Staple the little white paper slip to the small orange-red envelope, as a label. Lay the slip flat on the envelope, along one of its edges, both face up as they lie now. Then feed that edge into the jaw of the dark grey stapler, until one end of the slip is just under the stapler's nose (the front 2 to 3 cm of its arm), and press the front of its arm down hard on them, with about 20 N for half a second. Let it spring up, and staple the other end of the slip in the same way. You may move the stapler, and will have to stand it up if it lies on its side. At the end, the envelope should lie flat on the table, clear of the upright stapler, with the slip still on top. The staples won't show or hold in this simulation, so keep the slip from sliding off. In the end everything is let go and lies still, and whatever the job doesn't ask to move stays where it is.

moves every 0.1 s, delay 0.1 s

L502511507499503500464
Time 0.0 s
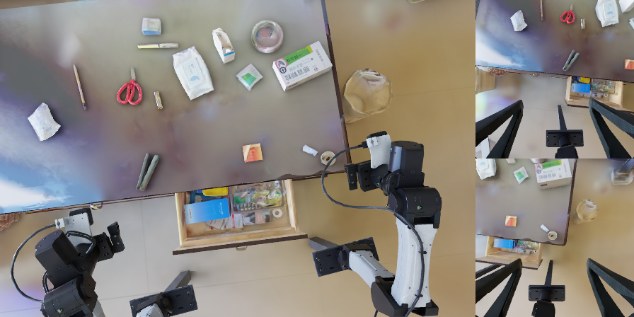C583 R582736273490589545597498525098 L410732228489588547597499525098

L503522514498506501464
L507543527496512501481
L509555537496517503500
L509562546496520504500
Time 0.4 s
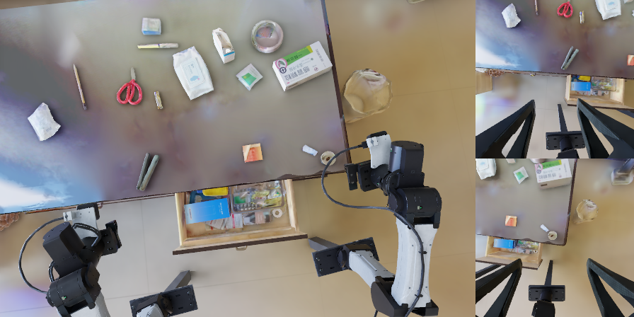C583 R582736273490589545597498525098 L411741232492590543598499519063

L508563550498521505500
L507561552499522505500
L507561552500522505500
L508561552500523505500
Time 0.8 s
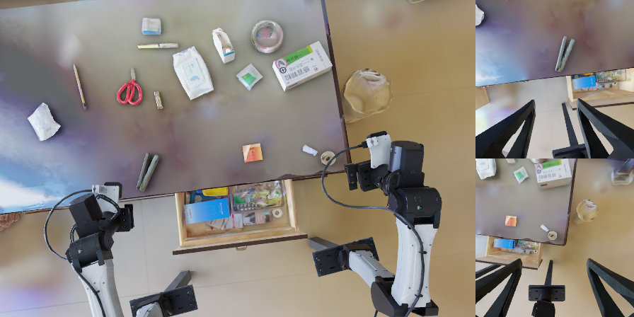C583 R582736273490589545597498525098 L414763245499593536600501500062

L510562551500523504500
L510553544500521503500
L509543537501518502500
L508528526501514501500
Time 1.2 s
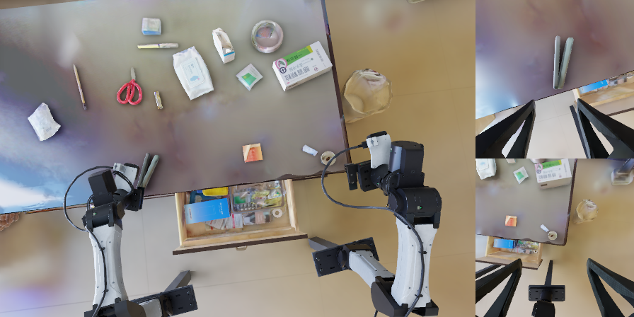C583 R582736273490589545597498525098 L415783258503595532598504480062

L508518519502511501500
L508508513502509500500
L508503509502506499500
L507502505501505498500
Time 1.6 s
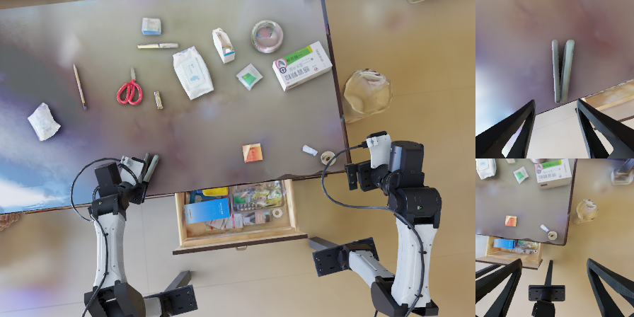C583 R582736273490589545597498525098 L416789263503595532596506473062

L507502504500504498500
L507502503500504498500
L507502502499504498500
L507501502500503498500
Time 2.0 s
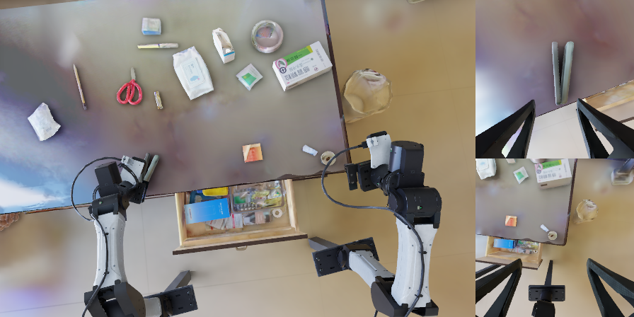C583 R582736273490589545597498525098 L416790264504594533596506471062

L505500502
L503498502
L501498501
L500498501
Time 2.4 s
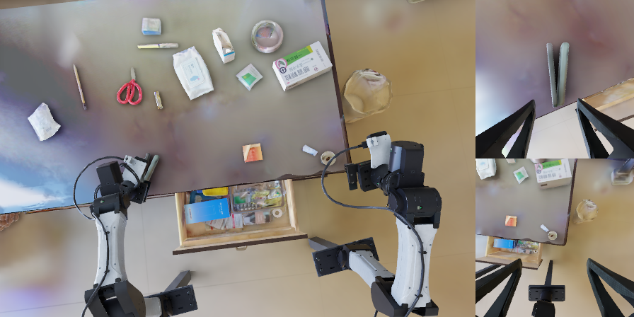C583 R582736273490589545597498525098 L418790264506594532595505469062

L499498501
hold
hold
hold
hold
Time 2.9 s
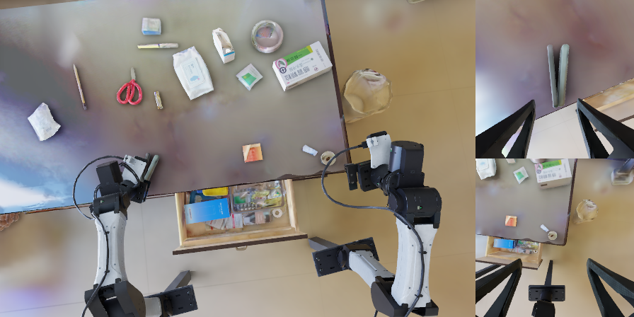C583 R582736273490589545597498525098 L418790264506594533595505469062

hold
L501508500
L502516501499501500500
L502524500
L503530499
L503533496
L502534496
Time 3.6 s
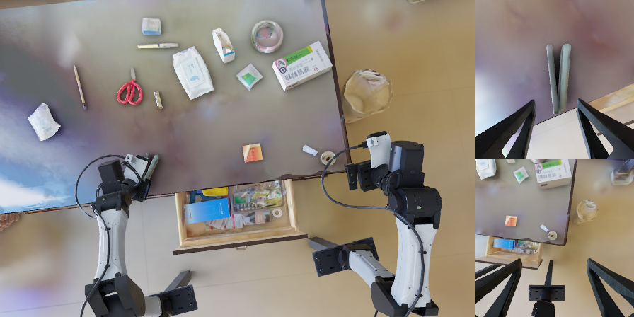C583 R582736273490589545597498525098 L418794266506594533595505468062

L501529496
L501523497
L501516496
L501511496
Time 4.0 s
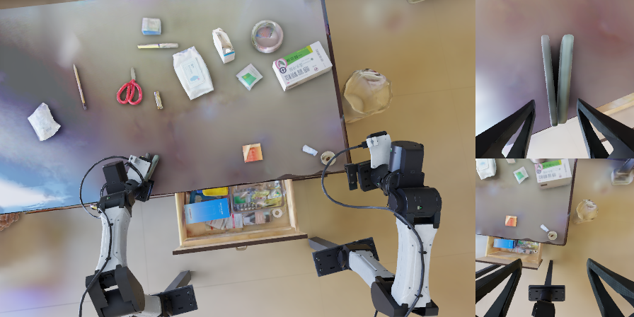C583 R582736273490589545597498525098 L418800266506594533595505468062

L502510494
L502511493
L502511492
L502511492
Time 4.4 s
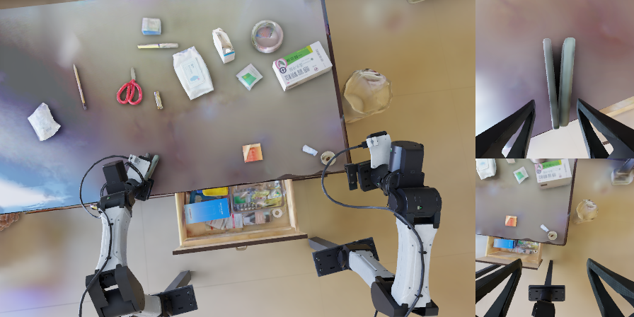C583 R582736273490589545597498525098 L418801266506594534595506468062

L502509492
L501505496
L501502499
hold
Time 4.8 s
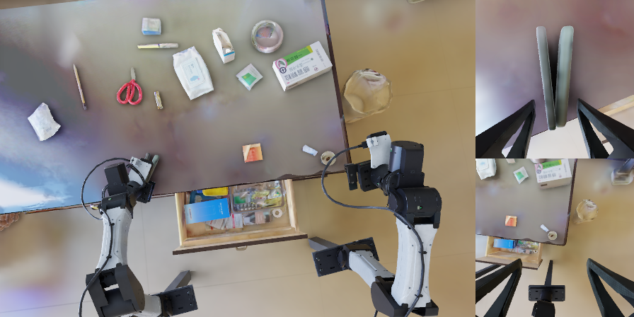C583 R582736273490589545597498525098 L418803265506594532595505468062

hold
hold
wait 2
L500501499500500500460
L500501499500500500460
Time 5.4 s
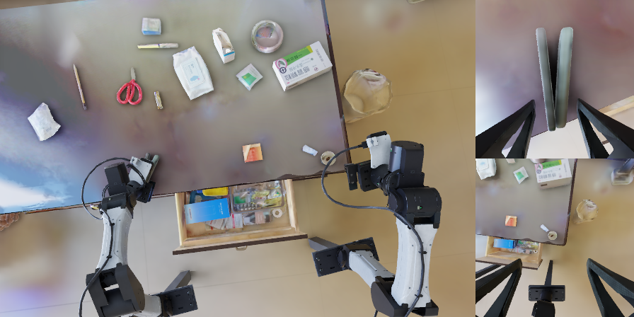C583 R582736273490589545597498525098 L418803265506594532595505468053

L500500499500500500477
L500500499500500500493
L499500499500500500493
L500500499500500500493
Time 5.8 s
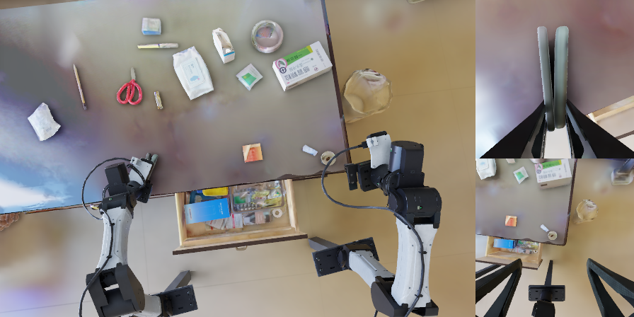C583 R582736273490589545597498525098 L418803265506594532595505468027

L500495499
L500490499
L501485499499500497490
L503479499497500493490
L504478501496500485504
L505479503495499479500
L504483505495499475500
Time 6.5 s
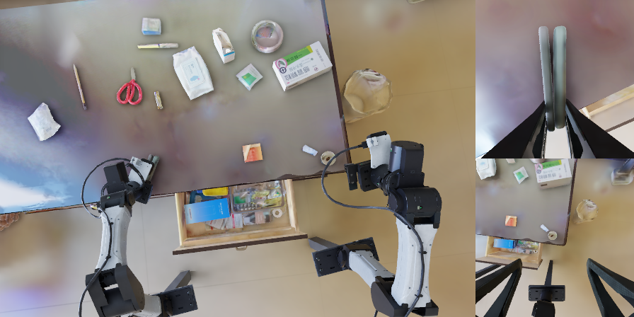C583 R582736273490589545597498525098 L420801264513595528594496467026

L505485503494499473500
L509484502493499471500
L512482502494500470500
L513482501494500469500
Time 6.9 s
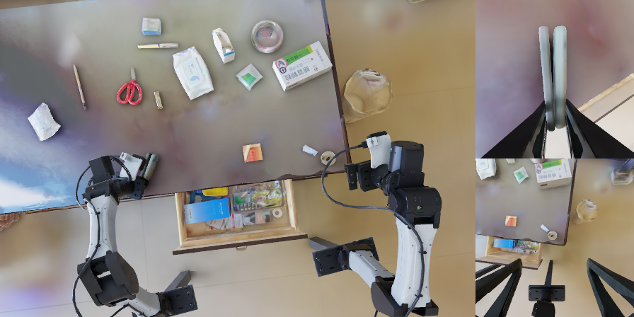C583 R582736273490589545597498525098 L419802265534592521592473471026

L514482499493500468500
L514482498493499467500
L514483496492499467500
L514486494493499475500
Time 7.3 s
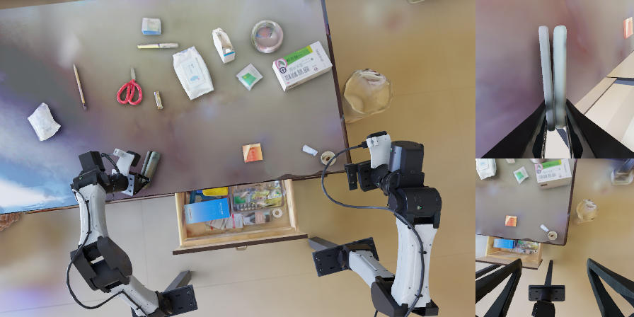C583 R582736273490589545597498525098 L420802267556581516582449474026

L513488494495499482500
L512491493496499488500
L509493494497499491500
L508495495497499492500
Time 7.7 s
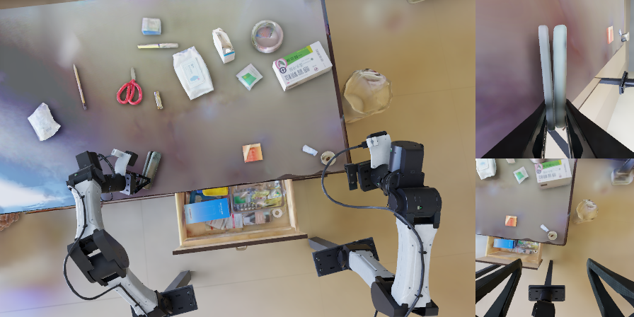C583 R582736273490589545597498525098 L421803266565574514575439476026

L507497495497499493500
L507497495497499493500
L507496495497499493500
L507496495497499493500
L507496495497499493500
L506496495497499494500
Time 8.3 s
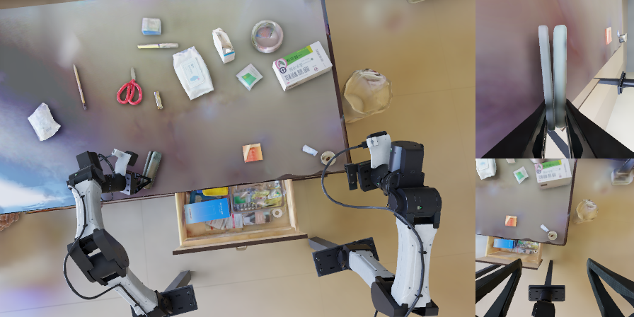C583 R582736273490589545597498525098 L421803266567573514574437476026

L504496495498500496500
L502497496498500497500
L501497498
L500497499
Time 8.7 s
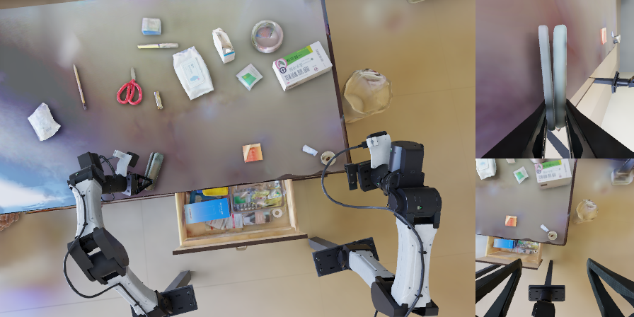C583 R582736273490589545597498525098 L423803265570570513571433478026

L499497501
L498498502
L498498503
L498498504
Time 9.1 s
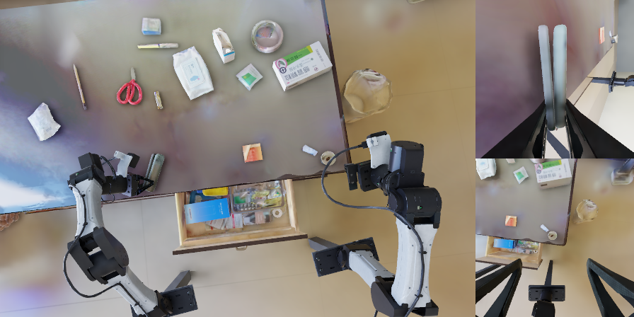C583 R582736273490589545597498525098 L424802264571569512570432479026

L498498503
L498498503
L498499502
L498499502
L499499502
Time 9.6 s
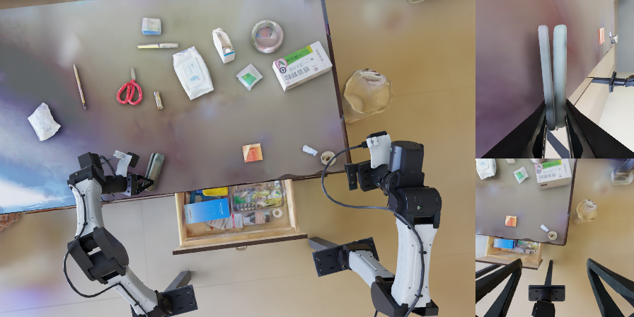C583 R582736273490589545597498525098 L423802265571569512570432479026

hold
hold
hold
L499500501501500501518
L499500501501500501518
